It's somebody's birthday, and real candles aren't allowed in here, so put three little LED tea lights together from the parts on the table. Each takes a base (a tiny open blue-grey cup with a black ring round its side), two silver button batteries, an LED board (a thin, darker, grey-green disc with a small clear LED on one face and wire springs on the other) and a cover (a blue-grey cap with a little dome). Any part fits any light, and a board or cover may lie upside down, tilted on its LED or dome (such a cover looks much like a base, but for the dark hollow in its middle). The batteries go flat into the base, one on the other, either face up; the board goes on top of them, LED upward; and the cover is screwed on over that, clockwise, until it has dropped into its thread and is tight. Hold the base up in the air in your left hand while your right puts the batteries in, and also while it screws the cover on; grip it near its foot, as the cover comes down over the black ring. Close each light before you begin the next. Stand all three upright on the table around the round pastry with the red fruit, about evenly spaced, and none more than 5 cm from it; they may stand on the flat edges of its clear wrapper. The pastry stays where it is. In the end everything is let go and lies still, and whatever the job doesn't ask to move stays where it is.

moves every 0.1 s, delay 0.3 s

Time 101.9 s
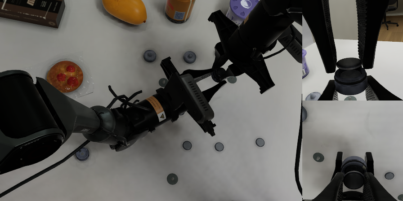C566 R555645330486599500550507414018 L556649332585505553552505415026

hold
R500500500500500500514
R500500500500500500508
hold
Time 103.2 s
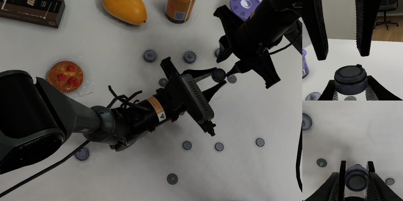C566 R560643334489599503553509416026 L556649332585505553552505415026

R518548518499500494500
R512539515500501496500
R507526511502501497500
R504518509503501498500
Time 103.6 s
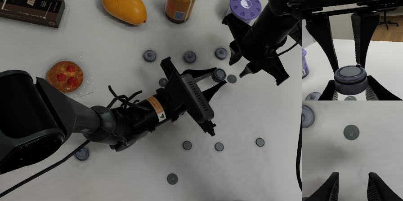C566 R569660340497600499557501418026 L556649332585505553552505415026

R503509507
R502504503
R502501501
R502500500
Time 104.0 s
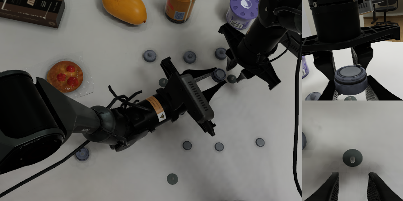C566 R571668342498600501557501418026 L556649332585505553552505415026

R502499500
R502499500
R502499500
hold
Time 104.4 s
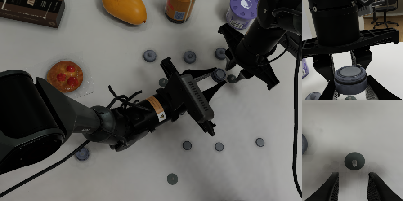C566 R571668342499600501557502418026 L556649332585505553552505415026

hold
hold
hold
R500505501
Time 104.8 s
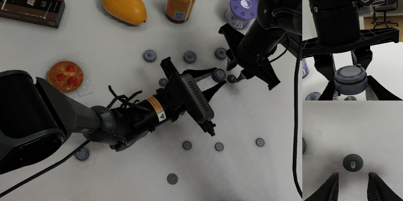C566 R571668342500600501557501418026 L556649332585505553552505415026

R501511502
R501515502
R501518501
R501515500
R501511500
R501506500
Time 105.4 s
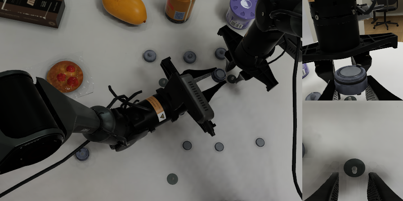C566 R571672343500600501557501418026 L556649332585505553552505415026

R501503500
R501502500
hold
hold
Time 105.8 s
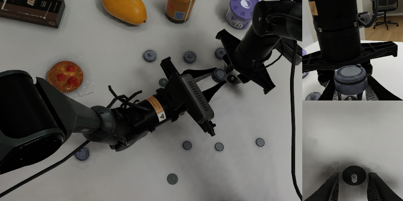C566 R571674343500600501557501418026 L556649332585505553552505415026

hold
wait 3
R499500500500500500474
R499500500500500500474
R499500500499500500489
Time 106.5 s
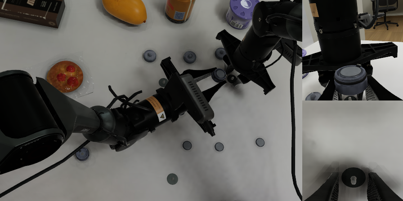C566 R572674343500600501556501417026 L556649332585505553552505415026

hold
R500493500
R500486501
R498471500501501500498
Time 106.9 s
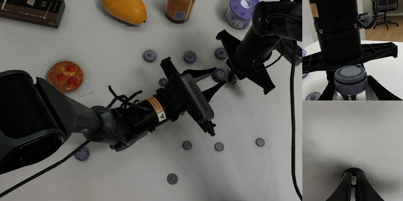C566 R572674343500600501556501417003 L556649332585505553552505415026

R497456498502502501498
R494437495504502502498
R490425490504503502498
R478424481502504506498
R467428473500504509498
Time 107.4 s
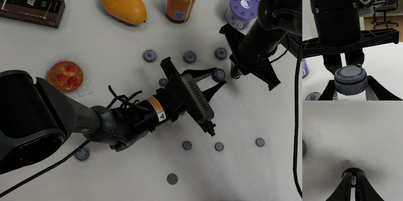C566 R572660342499600504555504417003 L556649332585505553552505415026

R461452470496503511498
R460473471493503512498
R469495480494502509498
R478506488496501505498
